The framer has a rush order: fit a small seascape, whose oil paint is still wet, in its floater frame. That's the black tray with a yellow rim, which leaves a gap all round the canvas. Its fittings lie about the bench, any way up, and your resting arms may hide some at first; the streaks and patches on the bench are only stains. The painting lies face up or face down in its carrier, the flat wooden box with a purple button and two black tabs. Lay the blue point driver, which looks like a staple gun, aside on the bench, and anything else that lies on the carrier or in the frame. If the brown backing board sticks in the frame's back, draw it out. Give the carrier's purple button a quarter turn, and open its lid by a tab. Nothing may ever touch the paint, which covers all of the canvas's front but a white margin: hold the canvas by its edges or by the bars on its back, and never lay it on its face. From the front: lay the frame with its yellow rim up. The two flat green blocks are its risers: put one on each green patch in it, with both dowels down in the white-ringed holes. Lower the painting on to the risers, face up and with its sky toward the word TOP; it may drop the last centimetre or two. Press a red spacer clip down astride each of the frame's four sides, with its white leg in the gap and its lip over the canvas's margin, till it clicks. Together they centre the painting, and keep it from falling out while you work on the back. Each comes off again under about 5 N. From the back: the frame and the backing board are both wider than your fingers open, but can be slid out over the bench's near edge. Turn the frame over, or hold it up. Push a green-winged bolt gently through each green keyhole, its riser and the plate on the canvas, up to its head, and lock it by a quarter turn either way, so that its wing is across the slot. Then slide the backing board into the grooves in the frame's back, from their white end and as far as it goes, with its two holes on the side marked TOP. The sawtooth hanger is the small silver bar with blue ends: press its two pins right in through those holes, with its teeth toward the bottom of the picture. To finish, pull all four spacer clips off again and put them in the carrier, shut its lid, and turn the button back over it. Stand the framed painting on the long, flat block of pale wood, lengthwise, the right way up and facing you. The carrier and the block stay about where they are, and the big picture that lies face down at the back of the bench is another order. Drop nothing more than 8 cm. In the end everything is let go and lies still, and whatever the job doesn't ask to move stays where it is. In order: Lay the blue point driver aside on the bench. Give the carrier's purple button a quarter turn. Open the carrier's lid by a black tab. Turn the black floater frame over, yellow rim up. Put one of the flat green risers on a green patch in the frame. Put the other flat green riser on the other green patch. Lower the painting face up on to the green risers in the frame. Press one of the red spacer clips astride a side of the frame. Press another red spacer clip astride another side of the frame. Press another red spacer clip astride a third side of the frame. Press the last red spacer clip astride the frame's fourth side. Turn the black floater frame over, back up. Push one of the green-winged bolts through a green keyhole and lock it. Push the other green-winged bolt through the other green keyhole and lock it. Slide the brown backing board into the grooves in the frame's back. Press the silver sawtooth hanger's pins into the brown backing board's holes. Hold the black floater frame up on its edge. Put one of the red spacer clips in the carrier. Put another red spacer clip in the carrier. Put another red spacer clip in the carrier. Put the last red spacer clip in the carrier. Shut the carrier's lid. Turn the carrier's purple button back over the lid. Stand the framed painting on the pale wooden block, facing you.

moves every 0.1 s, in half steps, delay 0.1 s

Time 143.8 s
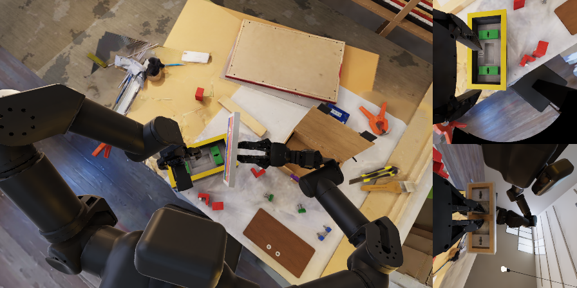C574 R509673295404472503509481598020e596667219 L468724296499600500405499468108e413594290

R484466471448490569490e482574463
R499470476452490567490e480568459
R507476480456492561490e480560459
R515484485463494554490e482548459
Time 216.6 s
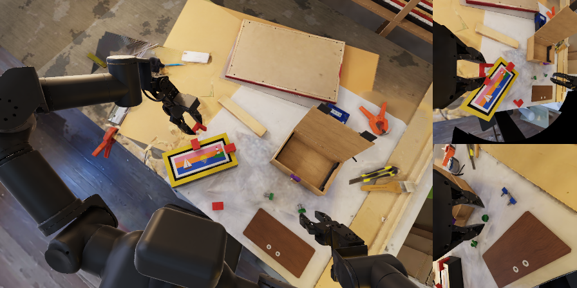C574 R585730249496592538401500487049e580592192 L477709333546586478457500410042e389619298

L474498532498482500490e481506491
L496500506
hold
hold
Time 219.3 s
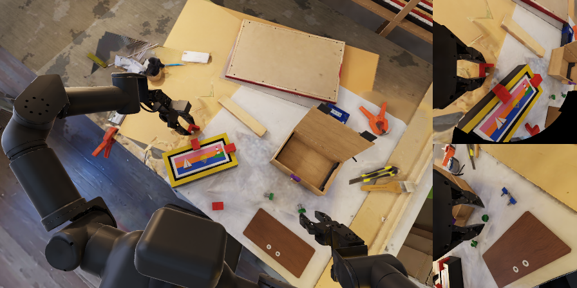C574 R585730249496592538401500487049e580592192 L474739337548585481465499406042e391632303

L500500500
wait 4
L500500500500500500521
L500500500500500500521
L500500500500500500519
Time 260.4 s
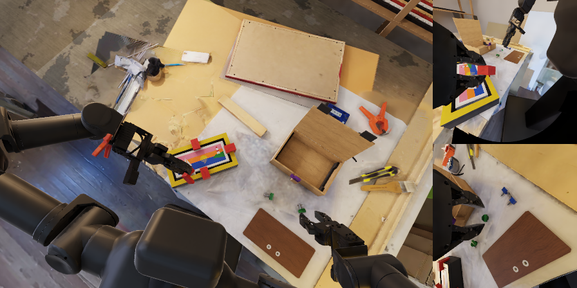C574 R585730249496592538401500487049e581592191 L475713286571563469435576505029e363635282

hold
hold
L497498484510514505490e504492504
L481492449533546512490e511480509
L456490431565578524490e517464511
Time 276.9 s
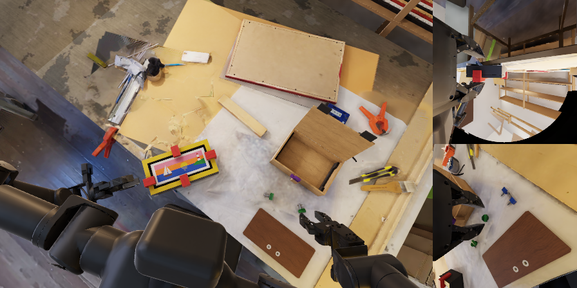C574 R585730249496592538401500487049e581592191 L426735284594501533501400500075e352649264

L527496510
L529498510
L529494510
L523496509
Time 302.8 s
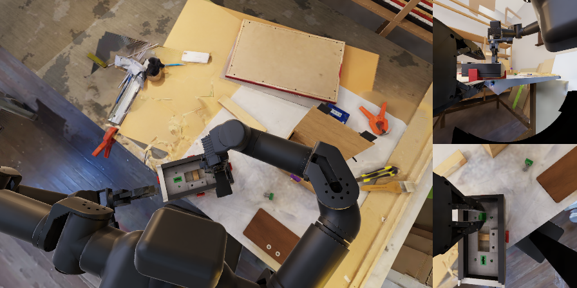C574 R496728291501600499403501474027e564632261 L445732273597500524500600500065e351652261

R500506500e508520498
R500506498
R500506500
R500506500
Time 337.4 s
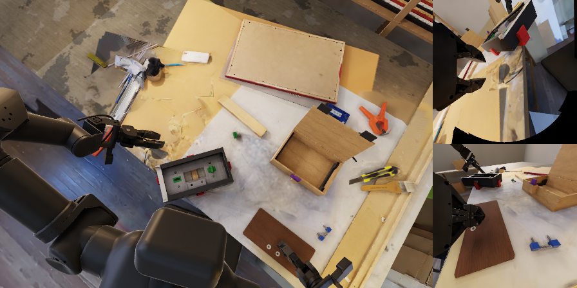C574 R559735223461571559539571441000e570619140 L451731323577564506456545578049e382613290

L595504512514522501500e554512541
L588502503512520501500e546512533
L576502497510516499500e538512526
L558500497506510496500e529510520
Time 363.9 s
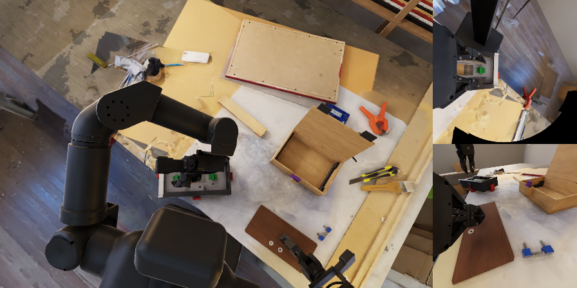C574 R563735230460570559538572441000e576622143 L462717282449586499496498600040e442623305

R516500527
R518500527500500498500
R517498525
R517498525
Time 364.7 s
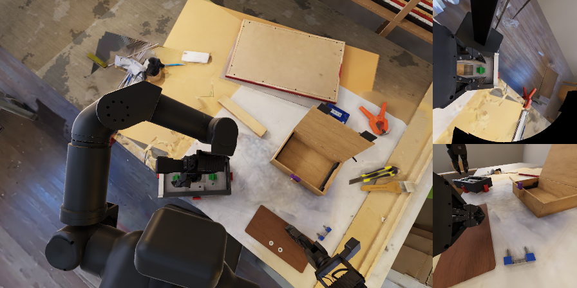C574 R568735238460570559538571441000e581626147 L462717282449586499496498600040e442623305

R511502517
R509502517500500498500
R509502515
R509500515
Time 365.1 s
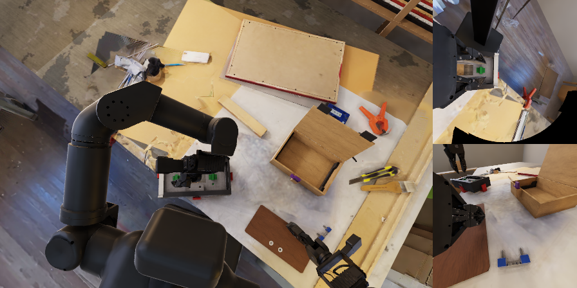C574 R569736240461571559538571441000e583627148 L462717282449586499496498600040e442623305

R509500513
R507500512
R507502510
R505502510
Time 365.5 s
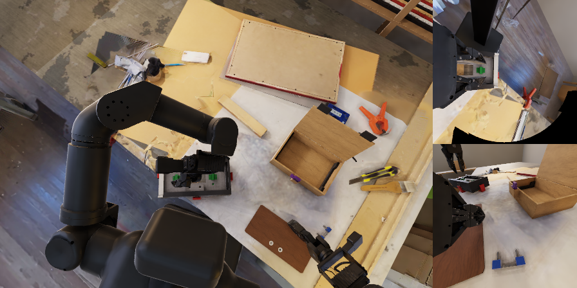C574 R571736242461571559539571441000e584628149 L462717282449586499496498600040e442623305

R505500510
R505500510
R506500508
R506500508
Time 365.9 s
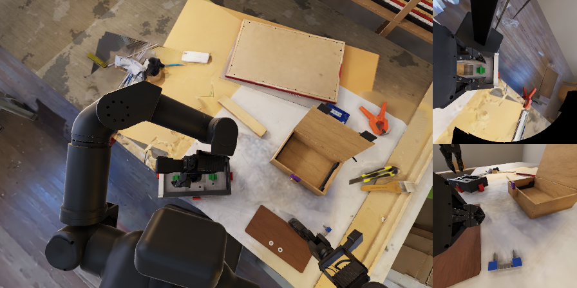C574 R572736243461571559539571441000e585629150 L462717282449586499496498600040e442623305

R506500508
R505500510
R505500510
R503500510
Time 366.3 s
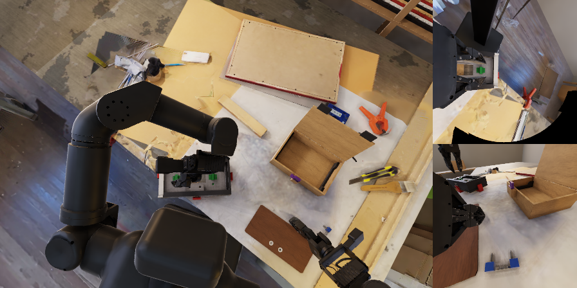C574 R573737244461571559539571441000e586629151 L462717282449586499496498600040e442623305

R504500508
R506500508
R504498506
R502498504
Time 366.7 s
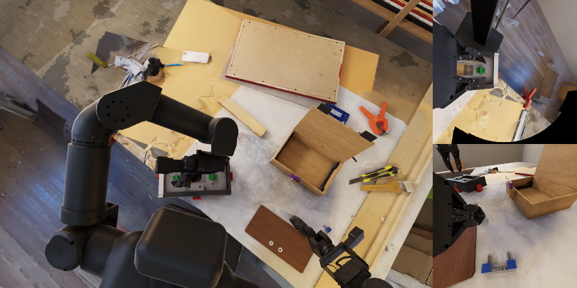C574 R573737245461571559539571441000e587630152 L462717282449586499496498600040e442623305

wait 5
R500502502
R500506500
R500508500
R500508498
R500506498
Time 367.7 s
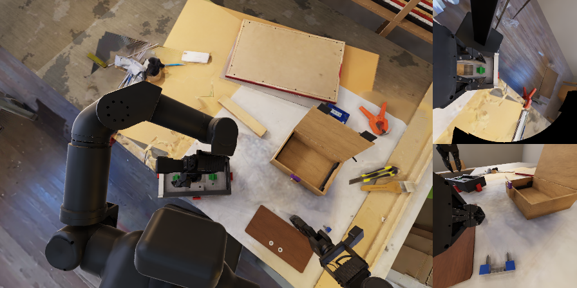C574 R573737246461571559539571441000e587631152 L462717282449586499496498600040e442623305

R502508498
R500510500
R500510498
R500508498
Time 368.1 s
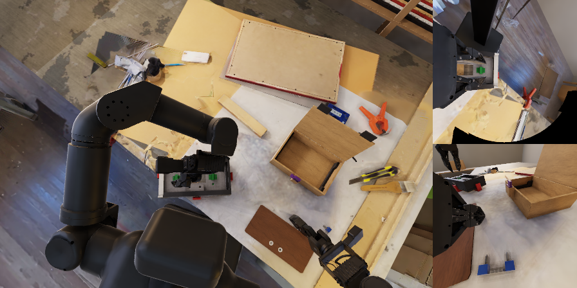C574 R573738246461570559539571441000e587631153 L462717282449586499496498600040e442623305

R500508496
R500508496
R500500500
R500500500500500500500
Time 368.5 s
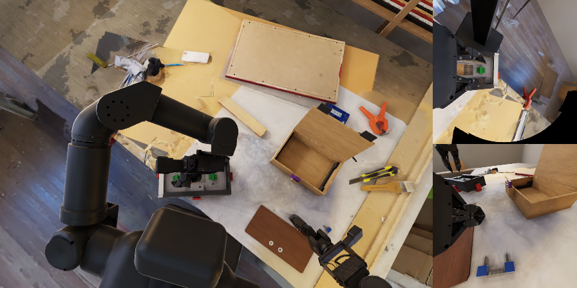C574 R573739247461570560538571441000e588631153 L462717282449586499496498600040e442623305

hold
hold
hold
R494502492
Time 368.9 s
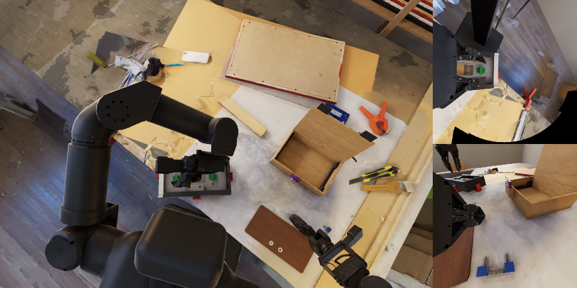C574 R573738247461570560538571442000e587631152 L462717282449586499496498600040e442623305

R491502487
R489502483
R487500483
R487500481
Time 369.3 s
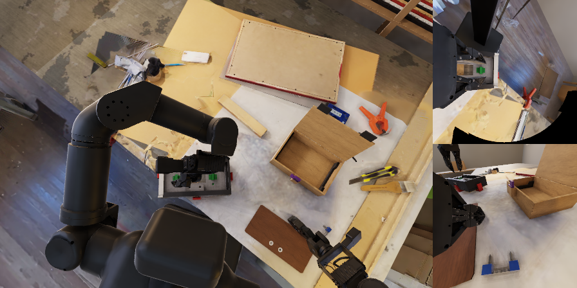C574 R571738244461570560539572442000e586630151 L462717282449586499496498600040e442623305

R487502481
R487502481
R485504481
R485504481
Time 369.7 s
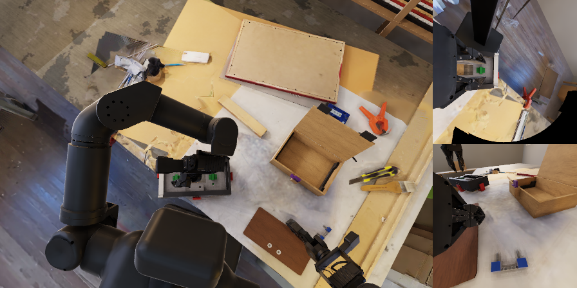C574 R569738242461570560539572442000e584629149 L462717282449586499496498600040e442623305

R485502479
R485502479
R487502481
R485502481
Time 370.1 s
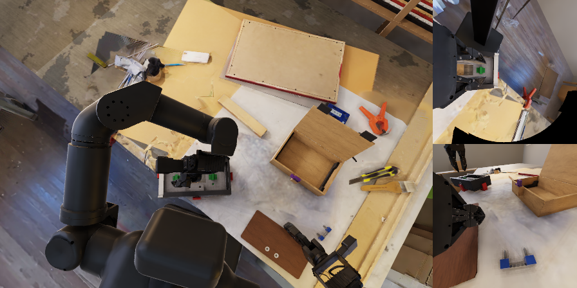C574 R567738239461570560539572442000e583627148 L462717282449586499496498600040e442623305

R485502481
R485502481
R487504481
R491502485
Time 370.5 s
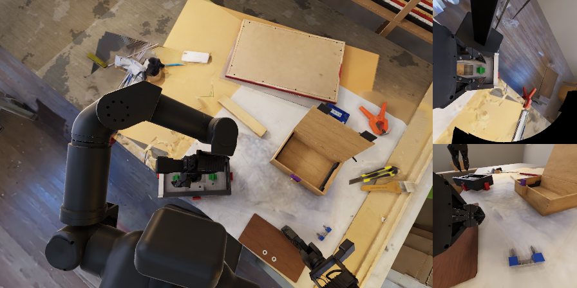C574 R565738236461570560539572442000e581626146 L462717282449586499496498600040e442623305

R491502485
R491502485
R491502487
R491502487
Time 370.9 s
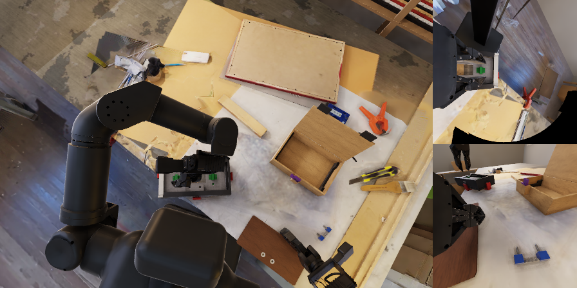C574 R563738234461570560539572442000e580625145 L462717282449586499496498600040e442623305

R491502487
R491502487
R493502490
R493502490
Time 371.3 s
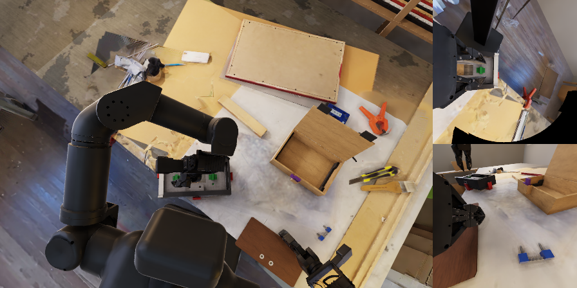C574 R562738233461570560539572442000e579624145 L462717282449586499496498600040e442623305

R493502490
R493502490
R493502490
R493502490
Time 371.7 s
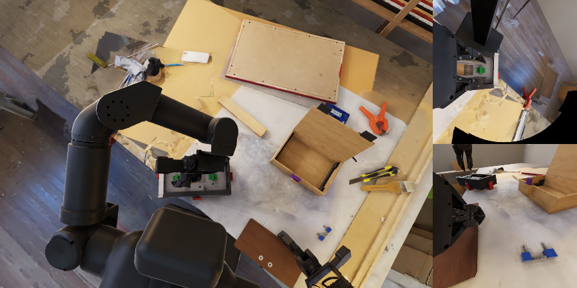C574 R561738231461570560539572442000e578624144 L462717282449586499496498600040e442623305

R494502492
R494502492
R494502492
R493502490
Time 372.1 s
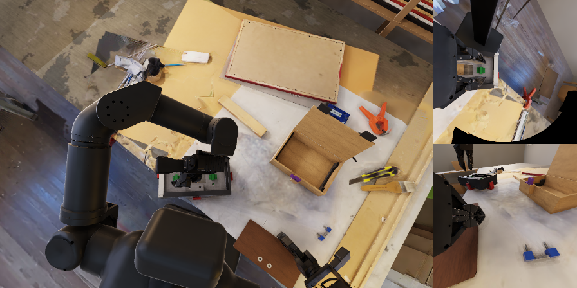C574 R560738230461570560539572442000e577623144 L462717282449586499496498600040e442623305

R493502490
R493502490
R494502492
R496502494
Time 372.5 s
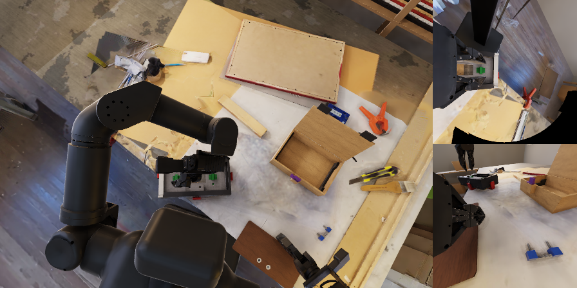C574 R559738229461570560539572442000e576623143 L462717282449586499496498600040e442623305

R498502496
R498502496
R498502496
R498502496
R498502496
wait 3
R500472500502502500500
R500442500
R497440490514512503530
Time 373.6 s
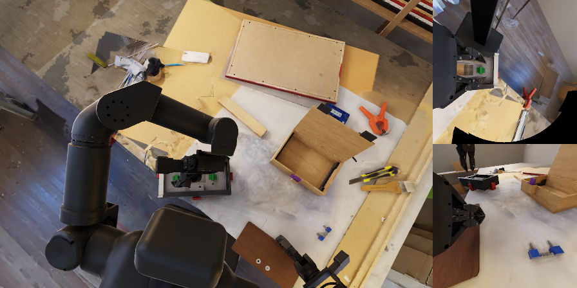C574 R559733228461570560537572441000e572620141 L462717282449586499496498600040e442623305

R489456477526522504530
R484478471520522503524
R485488477514516503509
R487488481514512503500
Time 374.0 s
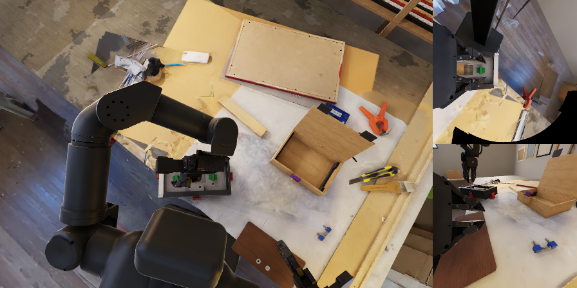C574 R556728223468560574529580448029e559616134 L462717282449586499496498600040e442623305

R489490481514512503500
R493492488510510503500
R493496488508510502500
R491496481510510501500
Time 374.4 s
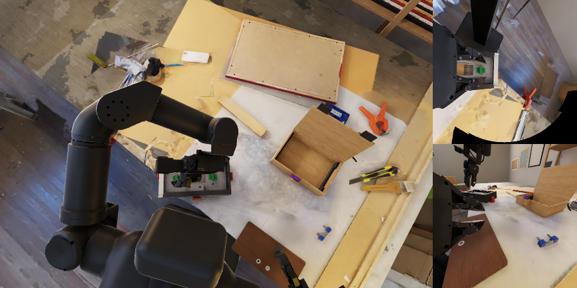C574 R553726219472553580524584452029e552616131 L462717282449586499496498600040e442623305

R491496477510510503500
R491496477510510503500
R491498479510510501500
R495498486508508500500
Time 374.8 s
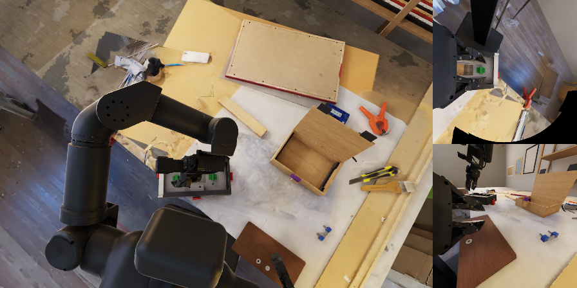C574 R551726214476548584521587456029e546616129 L462717282449586499496498600040e442623305

R495498484508508502500
R493498480510510501500
R491500477510510501500
R491498479510510503500
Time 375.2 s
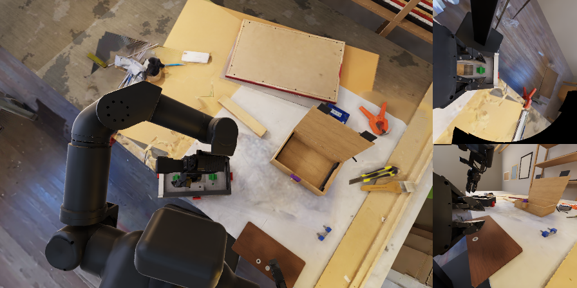C574 R548725209481542589517591461029e540617127 L462717282449586499496498600040e442623305

R491498477510510503500
R493500480508510500500
R493500480508510500500
R491498479510508501500e490506497
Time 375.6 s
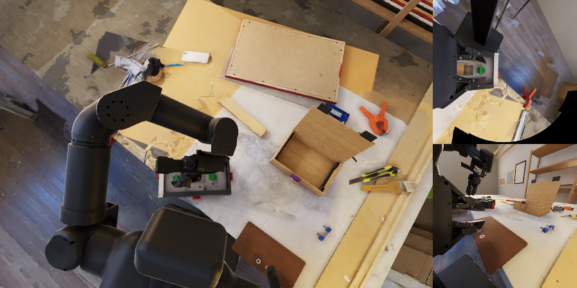C574 R545725205486536592513593466029e535619125 L462717282449586499496498600040e442623305

R491500477510508501500e496506498
R487502475510508503500
R489500475510510503500
R493500480508510500500
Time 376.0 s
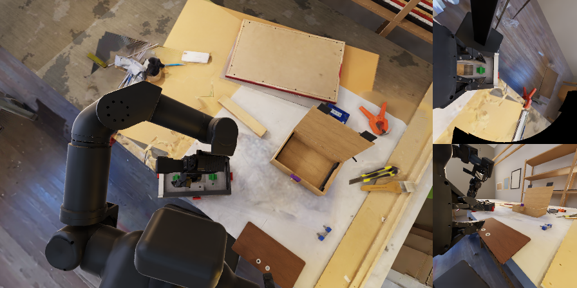C574 R543725200490530595510595471029e532621125 L462717282449586499496498600040e442623305

R491504481508510500500e498514496
R489506479512510501500e502520494
R485508477512510503500
R487508479512512503500
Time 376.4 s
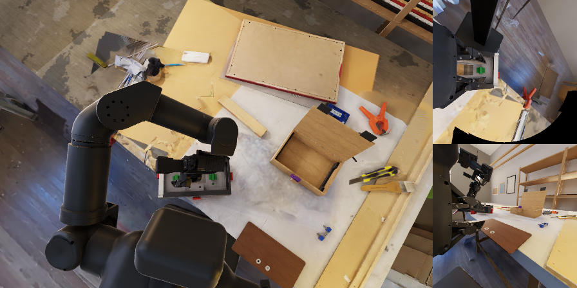C574 R540726195496524597508597477029e530624124 L462717282449586499496498600040e442623305

R493506486510510503500
R496514494510510501500e506534492
R498522502512510501500e509546490
R492526504514510503500
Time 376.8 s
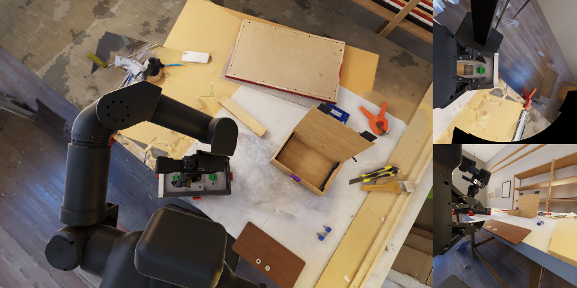C574 R538729193504516599504599484029e527631122 L462717282449586499496498600040e442623305

R496522504512510503500
R500518504510510501500
R502516506508508500500e508534496
R504516508506506500500e516532497
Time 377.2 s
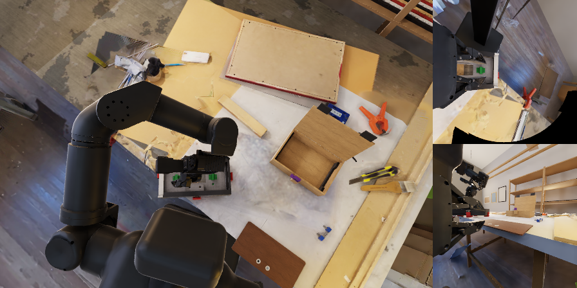C574 R537732193510510599502599490029e525638121 L462717282449586499496498600040e442623305

R499514510506504500500
R504514508506504500500
R506512508506504500500
R506510506504504500500
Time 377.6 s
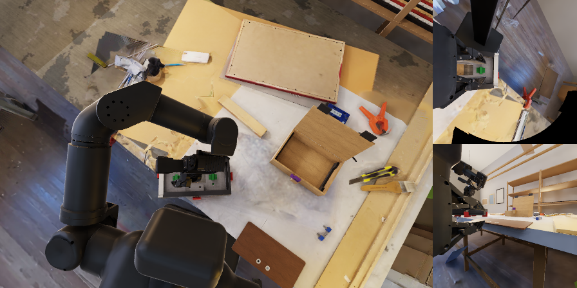C574 R537736194513506599501600494029e527644120 L462717282449586499496498600040e442623305

R504508506504504500500e514520501
R504508506e518520501
R502508506504502500500
R504508504
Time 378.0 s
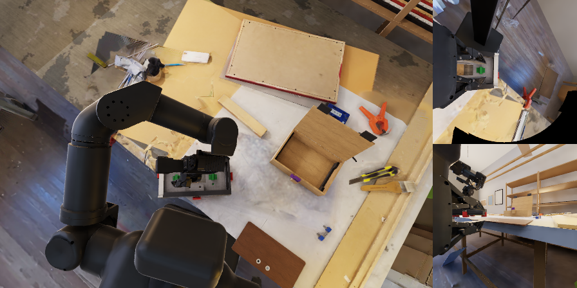C574 R536737195514504599500600496029e528647120 L462717282449586499496498600040e442623305

R504506504504504500500
R504506504
R504506504e512514501
R506506504504502498500e514514501
